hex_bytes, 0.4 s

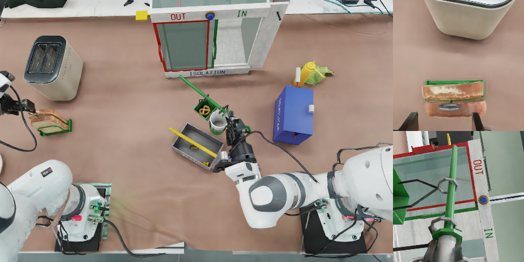R 105 727 308, -20 5 98, 17 -98 8, 18. L -674 822 371, -6 98 17, 98 2 18, 55. Camera 1037, -1 94 33, 100 1 0

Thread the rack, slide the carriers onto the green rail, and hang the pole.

800800800800800800FF580B8038EB7EC7F97F6576
